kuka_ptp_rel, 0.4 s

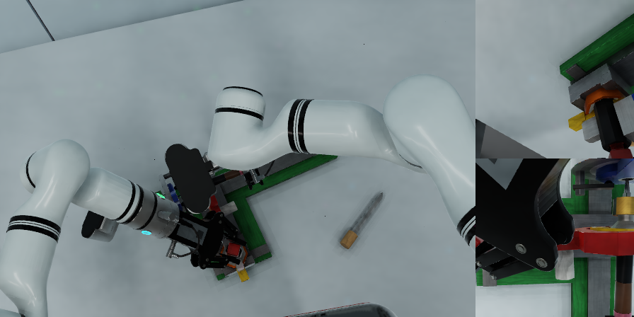R joints 88 109 -155 -48 -99 -67 -214, 356 -33 100, 8 -7 -99, 99 14 6, 14. L joints -43 -108 102 52 97 90 -251, 224 25 126, -39 -61 -69, 83 -56 3, 23. Camera 112 49 1063, 26 -7 -96, -26 -97 0

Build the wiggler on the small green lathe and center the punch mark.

R: PTP_REL {A1 -0.03, A2 -0.18, A3 -0.01, A4 -0.28, A5 -0.02, A6 -0.05, A7 0.11}
R: GRIP(0.0)
L: PTP_REL {A1 -0.05, A2 -0.01, A3 -0.06, A4 -0.14, A5 0.00, A6 0.02, A7 0.09}
L: GRIP(22.0)
